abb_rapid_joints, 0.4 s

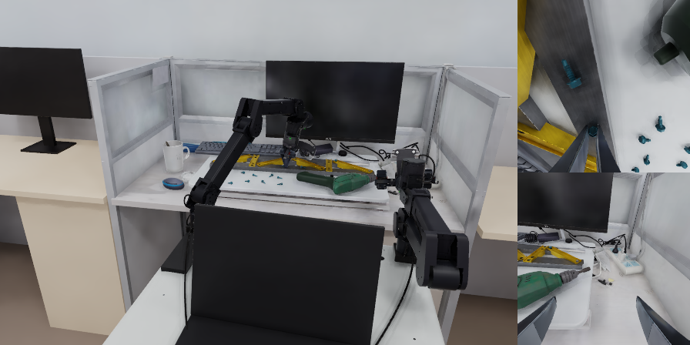R joints 6 2 2 -4 5 -6, 243 -293 111, 99 2 -11, 3 -99 11, 88. L joints -28 138 132 -80 -11 65, 441 107 32, 10 14 -98, -99 5 -9, 9. Camera -964 -97 593, 90 20 -39, 22 -98 1
T_ROB_R: MoveAbsJ [6.2,2.0,1.8,-4.5,4.6,-6.0], vmax, fine, tool0;
T_ROB_R: g_MoveTo 87.8;
T_ROB_L: MoveAbsJ [-28.3,137.9,132.0,-80.4,-11.1,64.7], vmax, fine, tool0;
T_ROB_L: g_MoveTo 9.2;

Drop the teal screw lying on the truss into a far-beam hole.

T_ROB_L: MoveAbsJ [-28.1,138.1,132.0,-79.8,-10.7,64.9], vmax, fine, tool0;
T_ROB_L: g_MoveTo 0.0;
